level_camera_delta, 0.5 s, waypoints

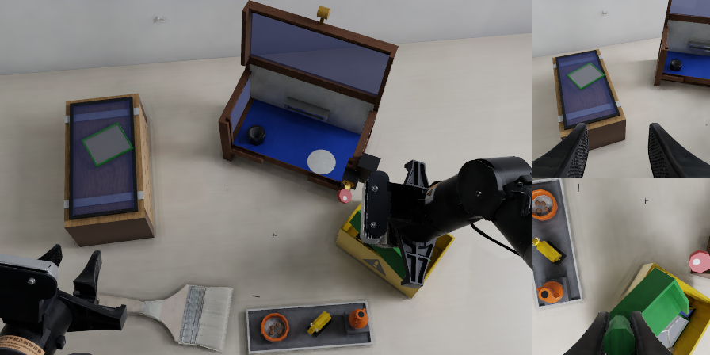R 161 773 297, -37 93 10, 12 -6 99, 15. L -223 669 227, 14 47 87, 99 2 -16, 42. Camera 950, 0 89 45, 100 0 0

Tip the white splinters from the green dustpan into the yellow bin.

R538495522526495479485 L500500500500500500501
